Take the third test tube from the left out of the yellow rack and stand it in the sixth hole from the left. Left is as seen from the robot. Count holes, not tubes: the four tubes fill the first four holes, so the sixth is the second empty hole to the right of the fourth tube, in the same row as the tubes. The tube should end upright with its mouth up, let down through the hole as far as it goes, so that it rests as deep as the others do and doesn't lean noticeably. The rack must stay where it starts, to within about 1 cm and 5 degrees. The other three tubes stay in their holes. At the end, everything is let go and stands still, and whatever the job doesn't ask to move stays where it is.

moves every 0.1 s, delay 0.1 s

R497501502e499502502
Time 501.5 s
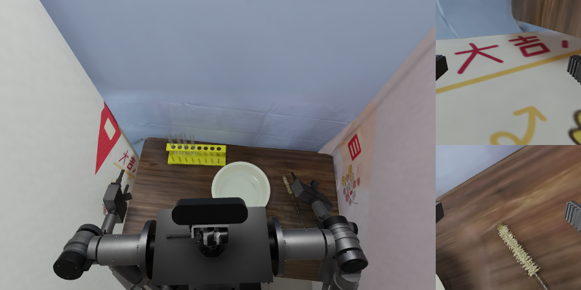C562 R593779354498563578585542468092e590762232 L394778355500538593497592462092e447751237

R494504509500500502500e495506509 L501497502
R483506517501498504500e491511518 L501497502
R469507525501495506500e487515526 L501498501
R455506532501493507500e484518536 L501498502
R443503538502491507500e480518544 L501498502
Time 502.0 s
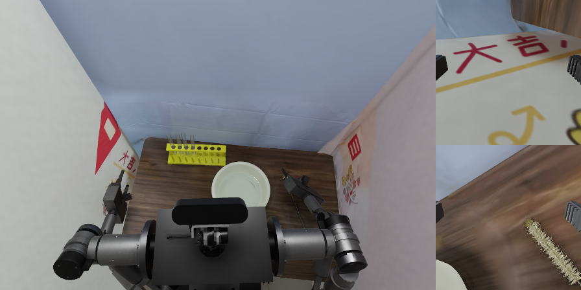C562 R577782363486562577583550475092e585767243 L394778355500538593497592462092e447751237

R431498541502488507500e478516550
R419489544503485505500e476514558
R410480543504482503500e475509563
R405473538505480500500e475503565
R405469530507479496500e475497563
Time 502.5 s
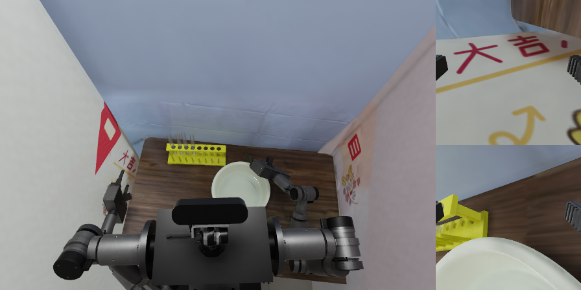C562 R530776383457557571582558503092e572772271 L394778355500538593497593462092e447751237

R406465522509478492500e475490562
R412464515509479489500e476485561
R421463511511481486500e477479559
R432466507513483484500e479476552
R444470504513486483500e481474546
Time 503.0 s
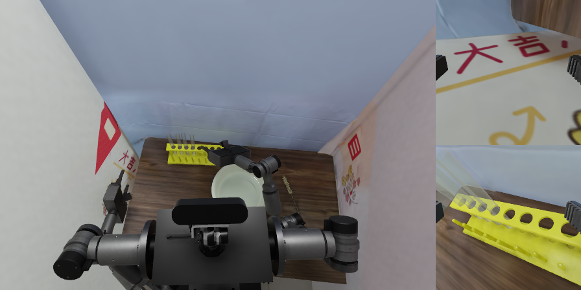C562 R484758388444556561583535544092e559765301 L394778355500538593497593462092e447751237

R456476503512489483500e483474538
R467479504512492485500e486476531
R477484504510494487500e490480523
R485488504508497491500e492485516
R492492504505499495500e496491509
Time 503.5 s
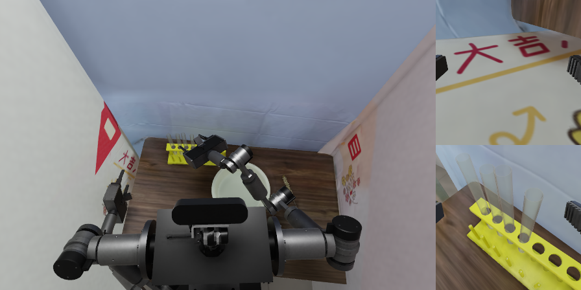C562 R467750388450558564580503560092e552755317 L394778355500538593497593462092e447751237

R498496503e498496503
R501497503
R501498503
R501498503
R501498503
R500499502
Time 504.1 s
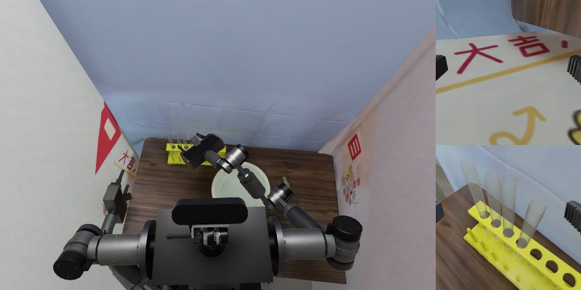C562 R466749388450558565580500561092e551753319 L394778355500538593497593462092e447751237

hold
hold
hold
R498501504500499500467
R496503509500497500467
R495504510500497500460
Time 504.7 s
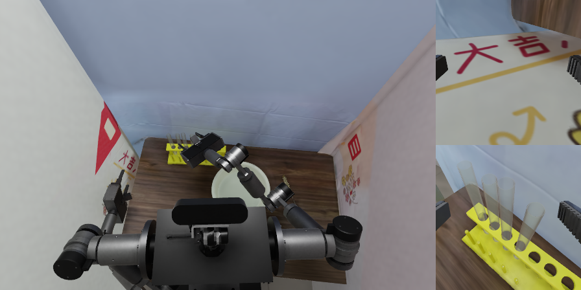C562 R465749390449557564578500562069e551752319 L394778355500538593497593462092e447751237

R495503509500498500460
R497502506500499500471
R497503505500499500484
R496504506500499500494
R496503506500499500500
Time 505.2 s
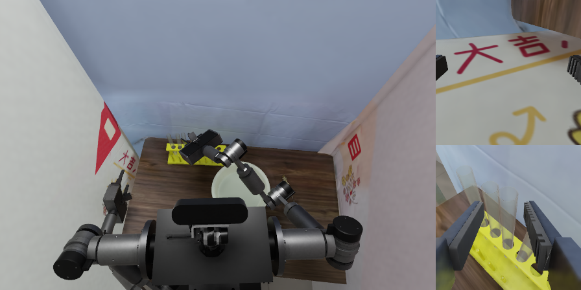C562 R462751393447558563577500564029e552751321 L394778355500538593497593462092e447751237

R497502504
R498502503501499501500
R498503504
R497503504
R497502503500499500500
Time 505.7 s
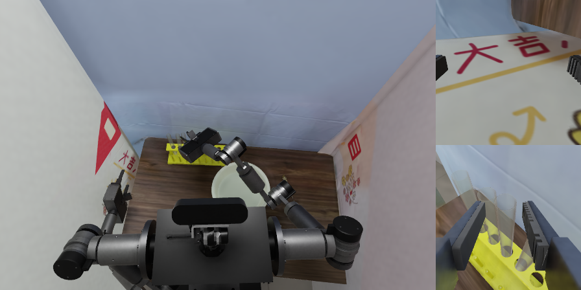C562 R461752396446557562576500565028e552751321 L394778355500538593497593462092e447751237

R498502503
R498502503
R499501502
R499501501
R498502502
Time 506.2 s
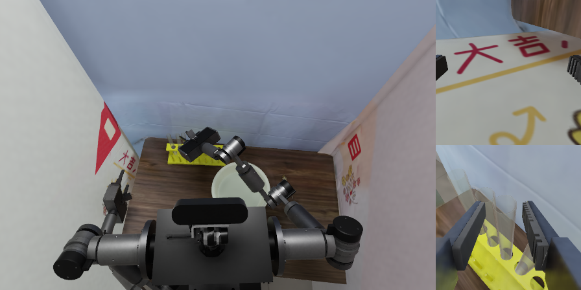C562 R460753397446557562575500566028e552751322 L394778355500538593497593462092e447751237

R498502502
R499502502
R499502502e495500496
R498502502e494500496
R498502502
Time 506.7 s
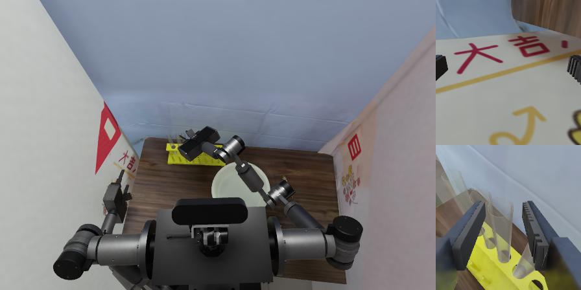C562 R460754398446557562575500566028e552751321 L394778355500538593497593462092e447751237

R498501502
R498501502
R499502502
R500501501500499500481
R499500500500499500481
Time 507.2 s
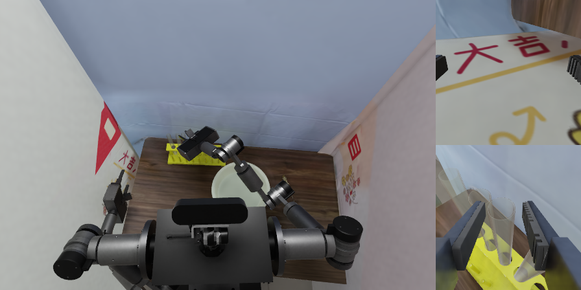C562 R459755399445557562575500566019e551751321 L394778355500538593497593462092e447751237

R500500500500500500491
R500500500500500500493
R500501500499500500493
R500500500500500500493
hold
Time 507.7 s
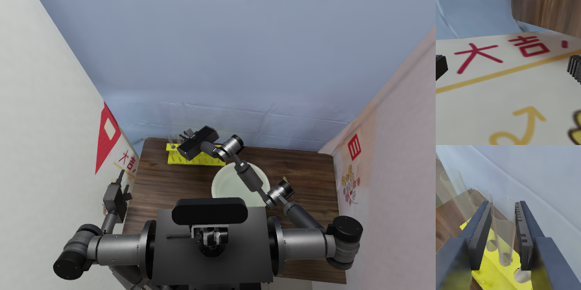C562 R459755399445557561575500567017e551750321 L394778355500538593497593462092e447751237

hold
R500495501
R500490500
R500483500
R500476500
R499472500
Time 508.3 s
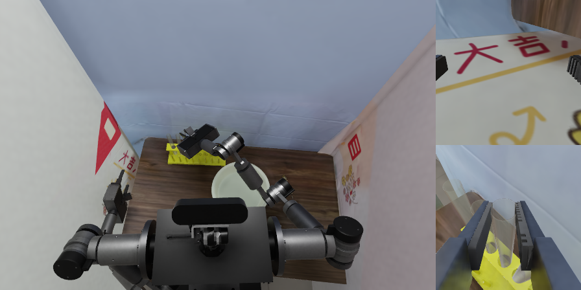C562 R459749399446557561575500566017e549747323 L394778355500538593497593462092e447751237

R499470500e486485505
R500470500e485484503
R500470499
R501472493
R501475487
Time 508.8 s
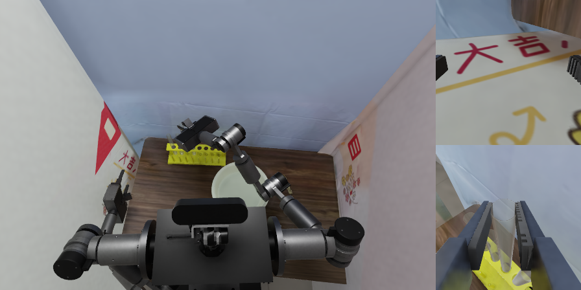C562 R459733398445557561575500567017e544740326 L394778355500538593497593462092e447751237

R506479484
R512483483e492499494
R520483487e495499496
R524484492
R520491498
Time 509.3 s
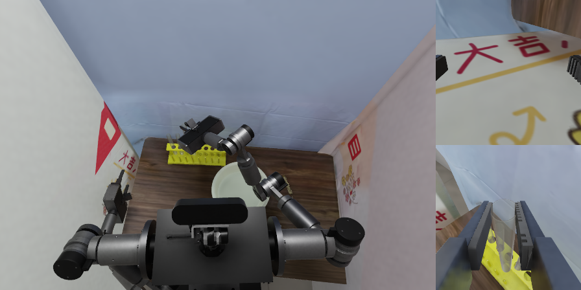C562 R467723391445557561574500567017e542738326 L394778355500538593497593462092e447751237

R514500502
R512503504
R512505506e500505496
R508504504e497504494
R507505503
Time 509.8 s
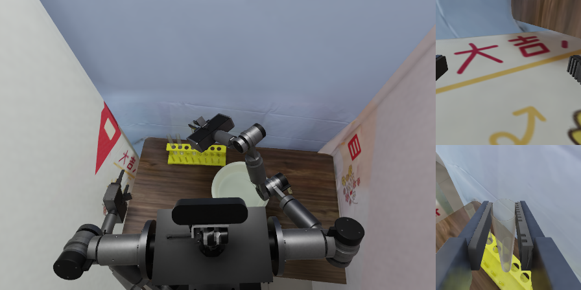C562 R474724394446557562575500566017e545740327 L394778355500538593497593462092e447751237

R509506505
R508505504
R508505504
R508505505
R508505505e499504496
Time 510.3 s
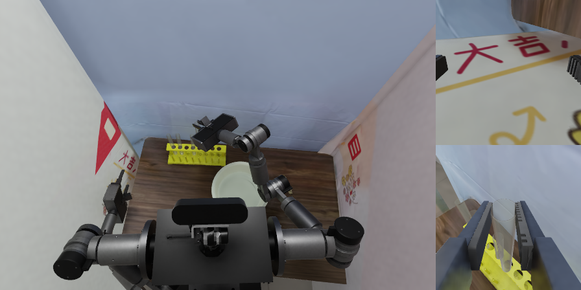C562 R477726395445557561574500567017e546742326 L394778355500538593497593462092e447751237

R508505504e498504494
R508506504
R506505503
R504504502
R504504502
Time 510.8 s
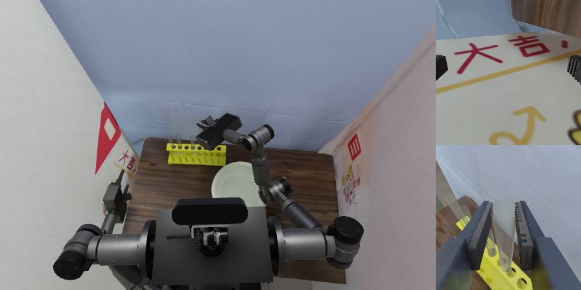C562 R481729397445557561574500567017e547745324 L394778355500538593497593462092e447751237

R503504501
R503505501
R503504501e497502495
R502504501e496502495
R502504501
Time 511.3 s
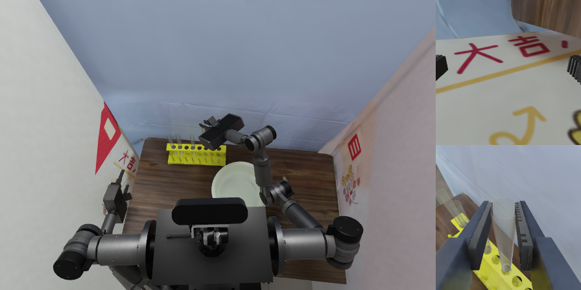C562 R483731398446557562575500566017e548746323 L394778355500538593497593462092e447751237

R501502501
R501502501
R500503500
R500503500
R500503500
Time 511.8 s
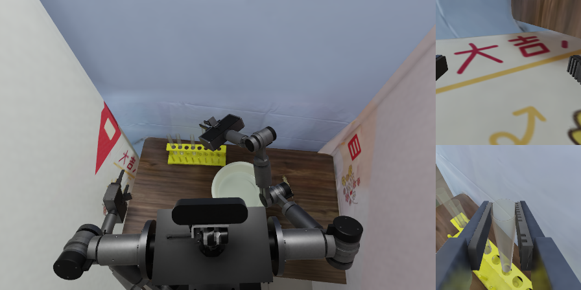C562 R483732398445557561575500567017e548747322 L394778355500538593497593462092e447751237

R500503500
hold
R500502500
R500503500
R500503500
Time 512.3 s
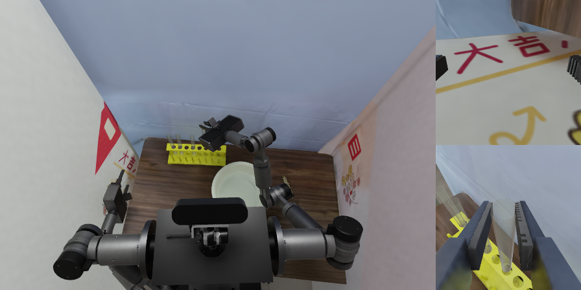C562 R483734398445557561575500567017e548748321 L394778355500538593497593462092e447751237

R500503500
R500503500e497501496
hold
hold
hold
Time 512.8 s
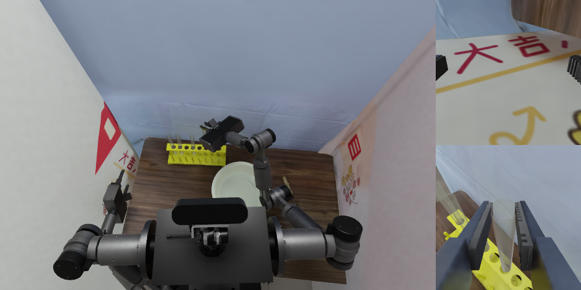C562 R483735398446557562575500566017e548749320 L394778355500538593497593462092e447751237

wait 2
R500501499
R499502498
hold
R499502500
R500503500
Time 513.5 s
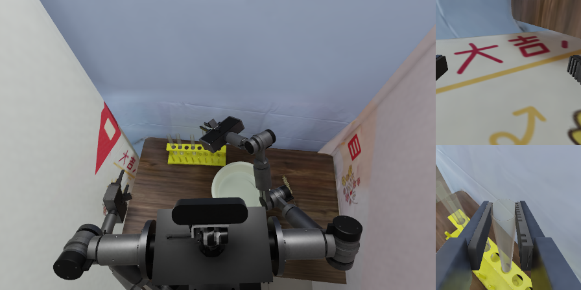C562 R483735398445557562575500566017e548750319 L394778355500538593497593462092e447751237

R500503499
R499503499
R499503499
R500503500
R500503500
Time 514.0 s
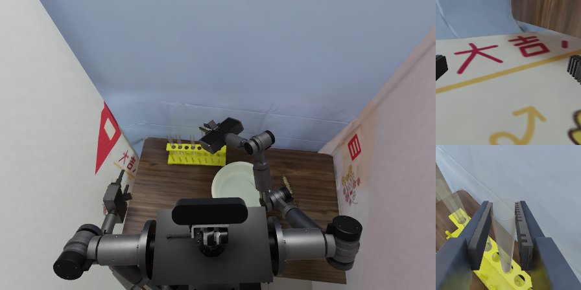C562 R482737397445557561575500567017e548750318 L394778355500538593497593462092e447751237

R500503500
R500503500
R500503500
R500503500
R500503499
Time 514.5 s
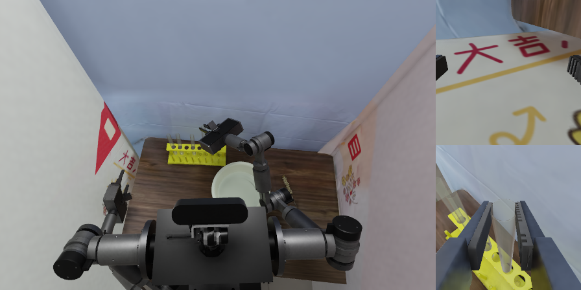C562 R482738397445556562575500567017e549751317 L394778355500538593497593462092e447751237

R500503499
R500503500
R500500500
R500500500
hold
